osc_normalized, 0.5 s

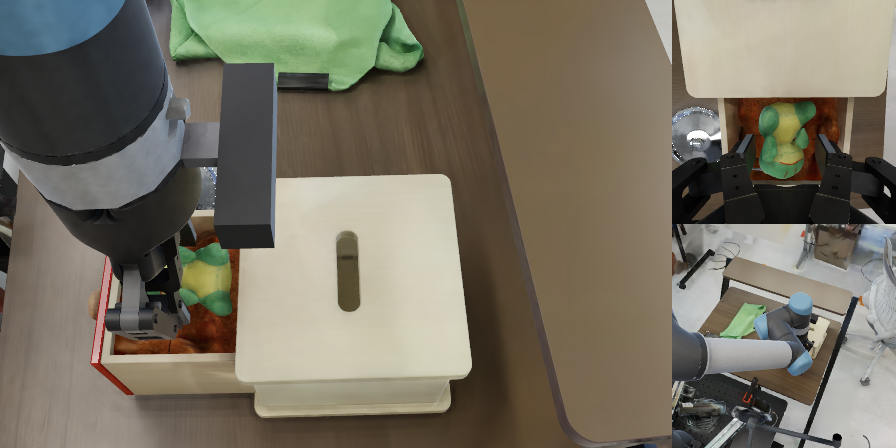R 533 -226 116, -1 0 -100, -5 -100 0, 49. Camera 628 -414 541, 3 45 -89, 100 -7 0

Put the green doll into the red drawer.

[0.003, 0.002, 0.349, 0.001, 0.004, 0.013, -0.35]
